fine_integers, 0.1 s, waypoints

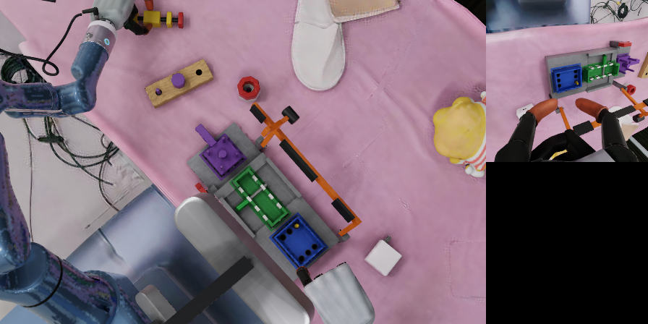R 291 -108 198, 17 36 -92, 8 92 37, 24, tips 28 104 114, 23 124 138, 4 69 73, -14 77 68, -33 79 67. L 421 499 27, 37 -34 -87, 69 72 1, 27, tips -18 95 117, -2 119 148, 7 71 81, 25 77 72, 45 80 77. Camera 223 -9 1374, 10 11 -99, 74 -67 0
29138,-10844,19847,1670,29311,5584,2432,2845,10407,11364,2266,12372,13815,361,6913,7340,-1359,7727,6755,-3251,7940,6731,42078,49904,2713,9910,24483,-2551,2711,-1757,9451,11669,-242,11883,14840,704,7129,8064,2474,7683,7155,4503,7960,7705

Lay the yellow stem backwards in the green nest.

29158,-10794,19806,1595,29332,5618,2955,2842,10475,11255,2266,12230,13775,361,6913,7340,-1359,7729,6746,-3251,7940,6729,41954,49882,3301,9983,24564,-2585,0,-1756,9450,11672,-242,11873,14837,704,7130,8061,2474,7683,7155,4506,7960,7717
